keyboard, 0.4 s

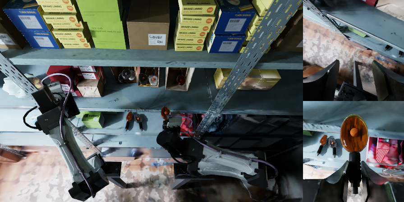R 86 757 346, -11 32 94, 99 2 11, 21. L -382 671 371, -28 68 67, 92 -1 39, 59. Camera 1143, 0 84 54, 100 -1 0

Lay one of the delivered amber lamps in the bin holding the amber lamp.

R> d25 r46 w78 k2 e5 j3 x21
